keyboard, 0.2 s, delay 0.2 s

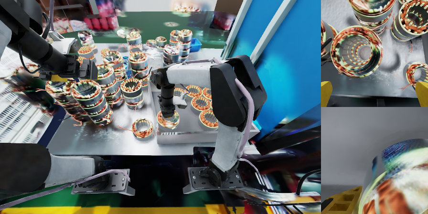R 34 489 364, 1 100 -1, 23 -2 -97, 29. L -284 247 336, -1 89 47, 100 -1 4, 94. Camera 567, 1 77 64, 100 -1 0

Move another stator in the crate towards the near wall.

R> d16 f1 x29
